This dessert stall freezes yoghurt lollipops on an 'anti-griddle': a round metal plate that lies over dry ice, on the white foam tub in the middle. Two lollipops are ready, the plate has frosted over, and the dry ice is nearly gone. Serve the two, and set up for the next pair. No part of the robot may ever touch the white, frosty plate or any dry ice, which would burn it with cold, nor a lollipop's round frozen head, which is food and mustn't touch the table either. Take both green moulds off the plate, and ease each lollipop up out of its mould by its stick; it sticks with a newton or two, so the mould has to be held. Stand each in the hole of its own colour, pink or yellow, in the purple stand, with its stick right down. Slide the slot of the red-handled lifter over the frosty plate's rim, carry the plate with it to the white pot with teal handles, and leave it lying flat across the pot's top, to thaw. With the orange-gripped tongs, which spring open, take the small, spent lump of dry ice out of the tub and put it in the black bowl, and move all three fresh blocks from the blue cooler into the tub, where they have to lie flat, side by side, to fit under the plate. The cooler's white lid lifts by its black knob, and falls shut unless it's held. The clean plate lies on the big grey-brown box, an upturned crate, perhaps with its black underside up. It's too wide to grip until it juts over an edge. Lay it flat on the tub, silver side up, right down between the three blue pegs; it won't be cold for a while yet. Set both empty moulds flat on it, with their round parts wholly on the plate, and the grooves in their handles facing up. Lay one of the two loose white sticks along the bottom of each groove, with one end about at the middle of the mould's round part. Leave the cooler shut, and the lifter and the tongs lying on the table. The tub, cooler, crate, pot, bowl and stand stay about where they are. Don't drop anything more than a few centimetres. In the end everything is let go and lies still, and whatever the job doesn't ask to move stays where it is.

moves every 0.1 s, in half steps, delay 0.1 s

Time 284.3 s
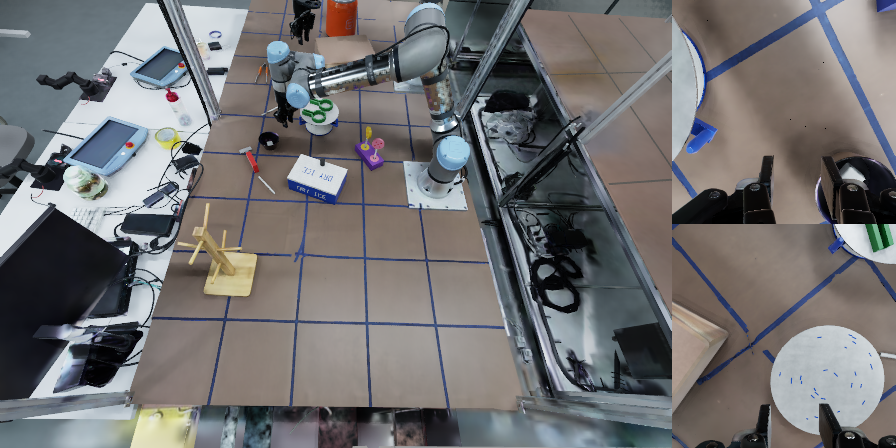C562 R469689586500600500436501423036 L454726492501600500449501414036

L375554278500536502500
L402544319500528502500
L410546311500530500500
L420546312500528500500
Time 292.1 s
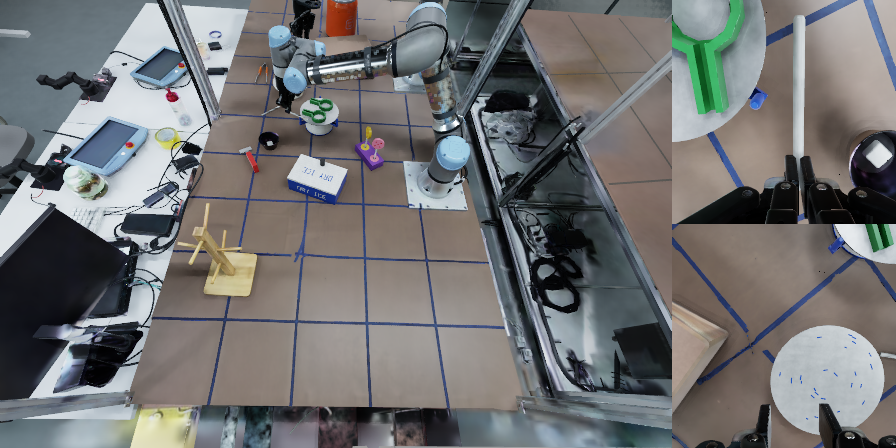C562 R469689586500600500436500423036 L457719509500600500458500409006

L554484568500486500494
L533492539500492500494
L519498519
L510500510
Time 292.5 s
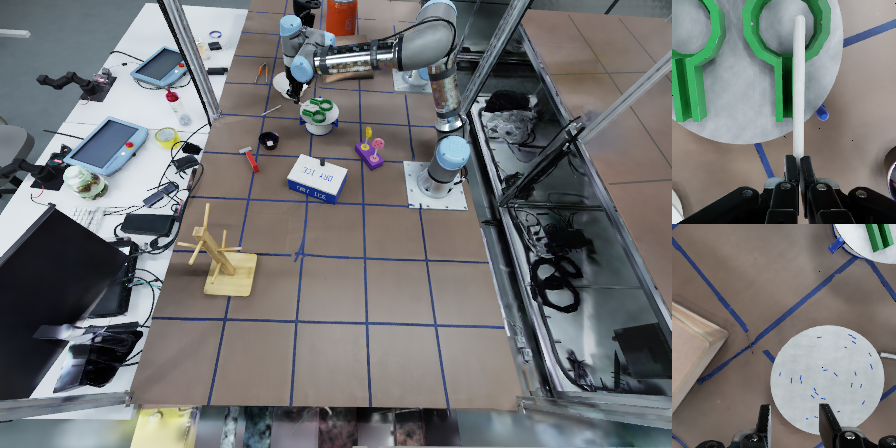C562 R469689586500600500436500423036 L465717519500600500464500407006

L506502504
L504502502
hold
hold
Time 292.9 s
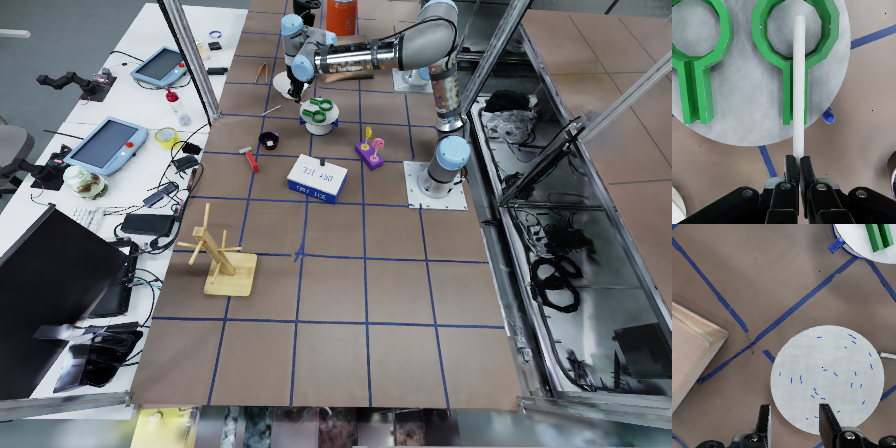C562 R469689586500600500436500423036 L466717520500600500465500406006

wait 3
L498510500
L498522500
L498534500
L498544500
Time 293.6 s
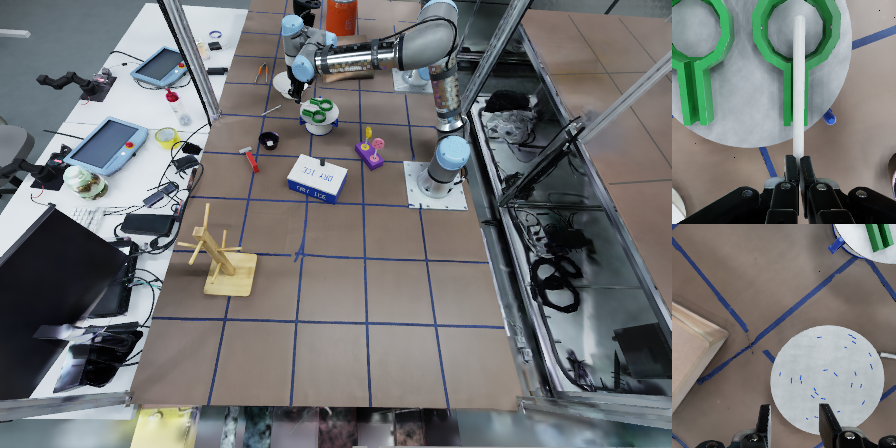C562 R469689586500600500436501423036 L466717520500600500465500406006

L498552500
L498542500
L498530500
L500524500
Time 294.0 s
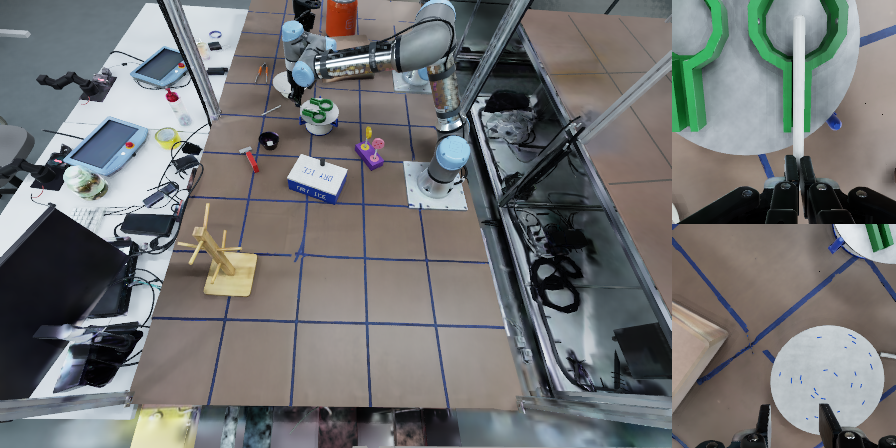C562 R469689586500600500436501423036 L466722520500600500465500406006

L500522500
L500524500
L500524500
L500526500
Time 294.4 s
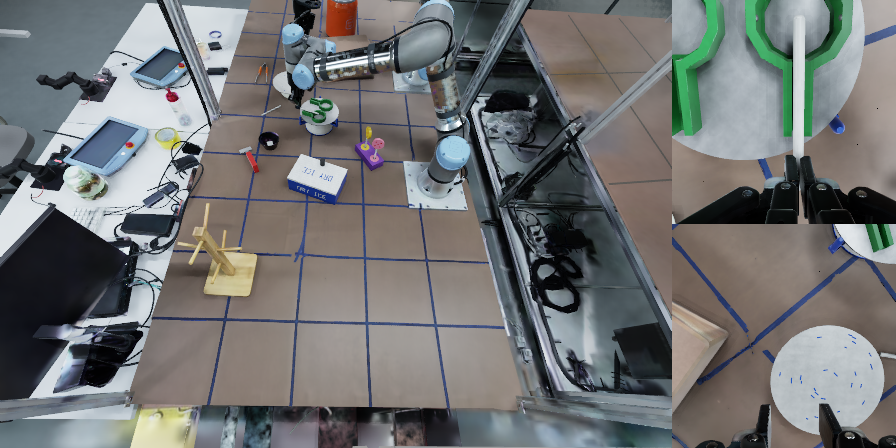C562 R469689586500600500436501423036 L465725520500600500465500406006

L500526500
L500520500
L500516500
L500510500500500500516
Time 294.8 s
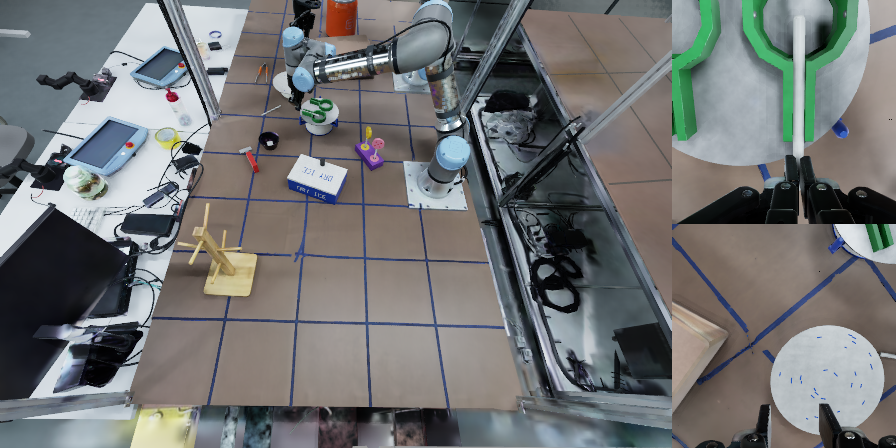C562 R469689586500600500436501423036 L465727520500600500465500406006

L500508500500500500516
L500506500500500500516
L500506500500500500516
L500492500500500498511
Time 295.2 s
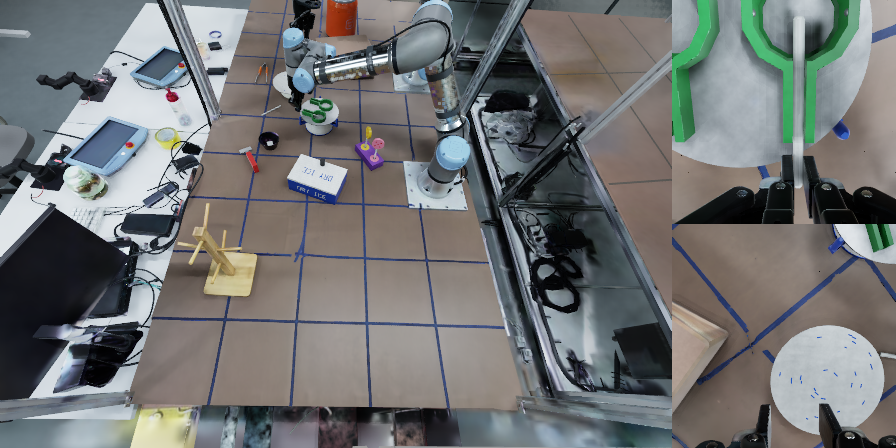C562 R469689586500600500436501423036 L465728520499600500465500406017

L500480500
L500466500
L500456500
L500448500
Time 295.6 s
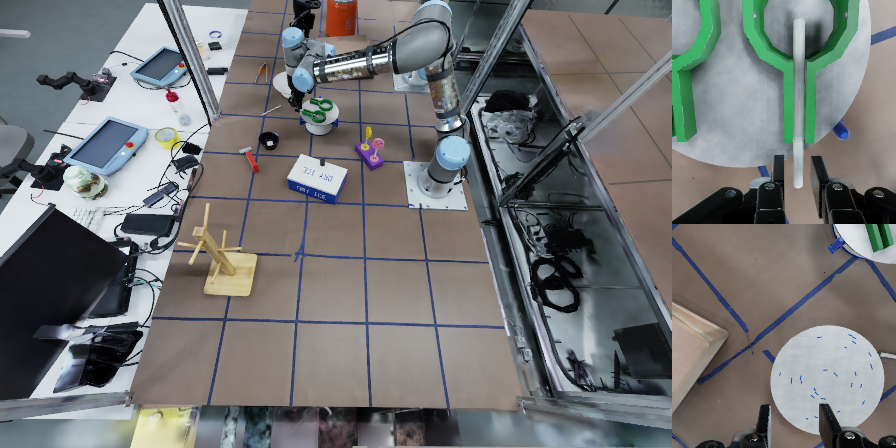C562 R469689586500600500436501423036 L466727520500600500465500406022

L500444500
L498446500
L498458500
L498470500
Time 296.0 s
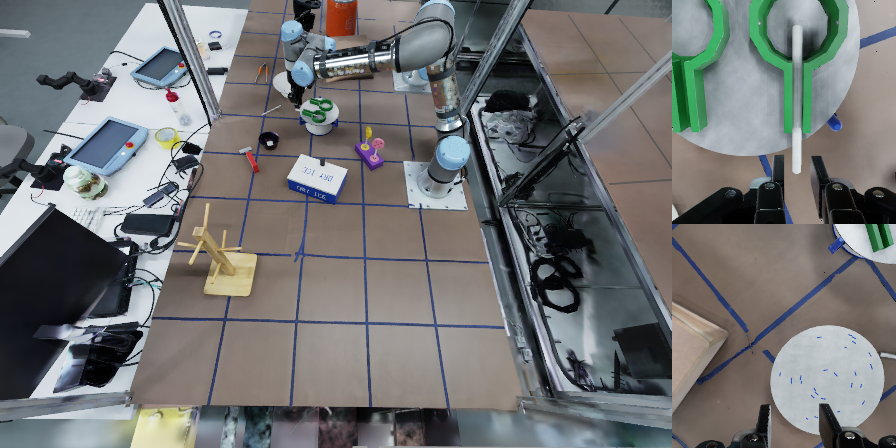C562 R469689586500600500436501423036 L466721520501600500465500406022

L498480500
L498486500
L500490500
L500494500
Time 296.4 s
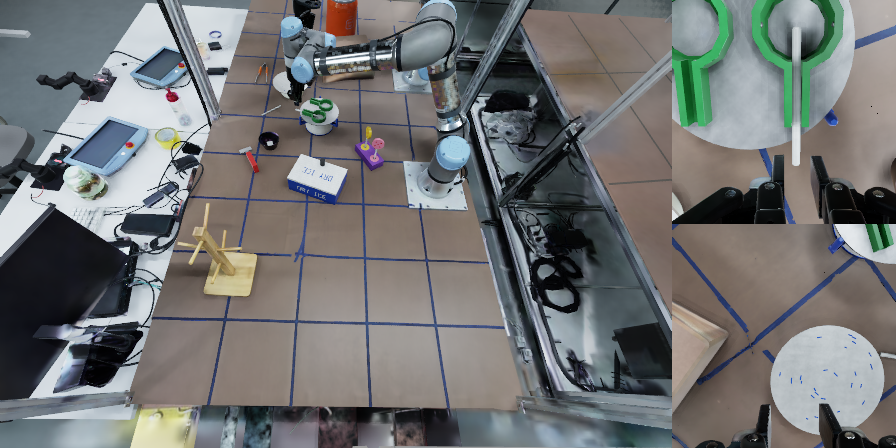C562 R469689586500600500436501423036 L466718520500600500465500406022

hold
hold
hold
hold
